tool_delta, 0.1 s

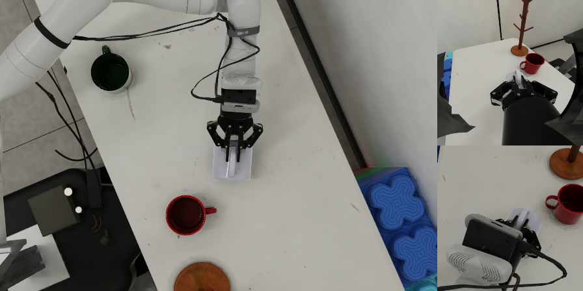R 32 1369 33, -5 52 -85, -100 0 6, 23. Camera 1493, 0 100 4, 100 0 0

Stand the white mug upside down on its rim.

R507499503500481501499
